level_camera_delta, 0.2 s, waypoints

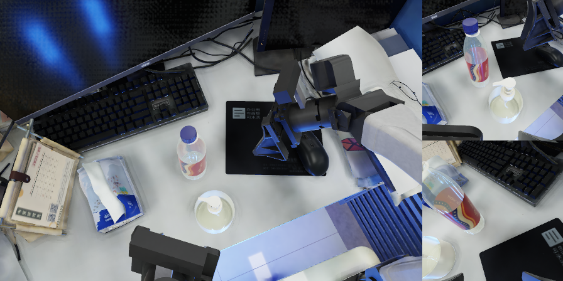R 114 635 269, -79 60 11, 34 28 90, 74. L -49 572 43, 22 55 80, 96 3 -28, 74. Camera 754, 0 92 39, 100 0 0

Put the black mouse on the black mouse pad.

R531498516497521481499 L499493501501499498500
